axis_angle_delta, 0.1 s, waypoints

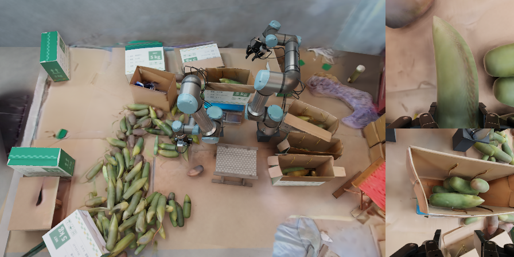R 434 -64 470, -11 40 -91, 7 92 39, 50. L -98 418 86, -2 -17 -98, 13 98 -18, 57. Camera -949 364 2039, 45 0 -89, 0 -100 0

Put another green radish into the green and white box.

right position: 0.0 -0.1 0.0; rotation: -0.24 0.34 0.91 0.3; gripper: 5.0
left position: 2.6 6.4 9.5; rotation: 0.17 0.06 -0.98 5.0; gripper: 1.7
